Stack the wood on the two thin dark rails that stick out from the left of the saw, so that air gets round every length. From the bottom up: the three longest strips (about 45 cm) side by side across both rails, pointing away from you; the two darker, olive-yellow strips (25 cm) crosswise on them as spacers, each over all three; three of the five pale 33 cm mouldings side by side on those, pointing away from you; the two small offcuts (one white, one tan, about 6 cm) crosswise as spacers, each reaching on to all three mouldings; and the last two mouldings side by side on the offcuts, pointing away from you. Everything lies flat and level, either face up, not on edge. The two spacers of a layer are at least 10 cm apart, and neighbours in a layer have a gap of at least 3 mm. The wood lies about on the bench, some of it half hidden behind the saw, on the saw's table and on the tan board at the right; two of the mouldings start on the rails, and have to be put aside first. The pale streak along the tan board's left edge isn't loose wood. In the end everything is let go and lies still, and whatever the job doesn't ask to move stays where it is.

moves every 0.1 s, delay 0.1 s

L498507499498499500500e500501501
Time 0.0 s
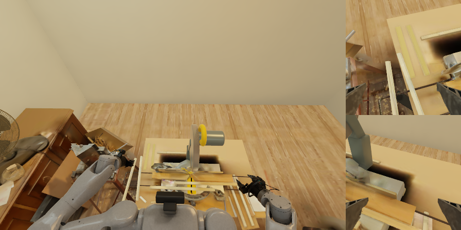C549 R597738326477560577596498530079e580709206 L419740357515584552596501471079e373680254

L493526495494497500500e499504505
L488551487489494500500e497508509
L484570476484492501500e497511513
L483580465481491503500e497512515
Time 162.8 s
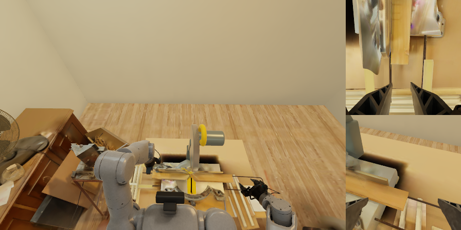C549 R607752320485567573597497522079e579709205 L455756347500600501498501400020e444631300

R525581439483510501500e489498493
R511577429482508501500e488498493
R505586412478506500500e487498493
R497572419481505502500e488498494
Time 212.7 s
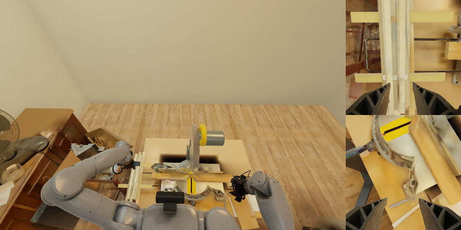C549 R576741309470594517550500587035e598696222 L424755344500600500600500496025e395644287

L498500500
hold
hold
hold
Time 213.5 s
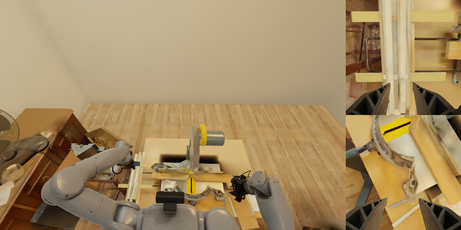C549 R576741309470594517550500587035e598696222 L423754344500600500600500496025e397643288

hold
hold
hold
hold
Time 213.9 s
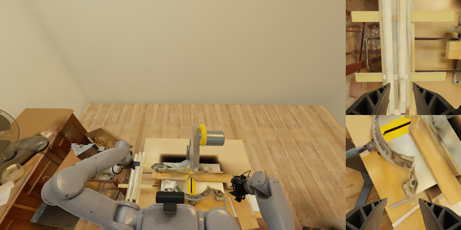C549 R576741309470594517550500587035e598696222 L423754344500600500600500496025e397643288

hold
hold
hold
hold
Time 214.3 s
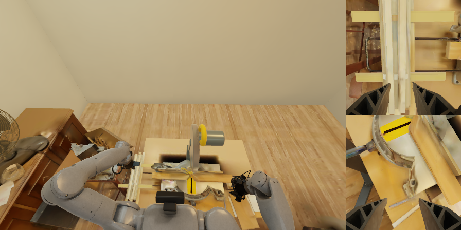C549 R576741309470594517550500587035e598696222 L423754344500600500600500496025e397643288

done
